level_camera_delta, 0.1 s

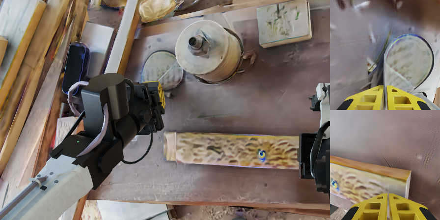R -78 678 -1, -42 90 9, 91 42 -2, 0. L -379 689 118, 1 84 54, 1 -54 84, 1. Camera 713, -46 88 10, 89 46 0

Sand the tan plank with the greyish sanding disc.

R508524484492500493500 L499496497499500500499
